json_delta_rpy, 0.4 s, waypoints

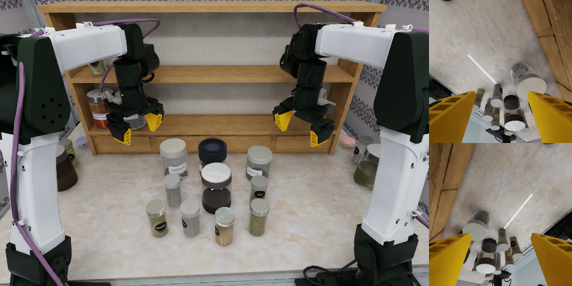R 315 -234 178, -2 -1 -100, -84 -54 2, 93. L 335 187 179, -1 1 -100, 79 -62 -1, 80. Camera -229 12 530, 82 -3 -57, -4 -100 0

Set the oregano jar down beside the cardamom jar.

{"left": {"position": {"x": -56.3, "y": -96.5, "z": 3.6}, "rotation": {"roll": 0.0, "pitch": -0.4, "yaw": -37.3}, "grip": 0.71}}
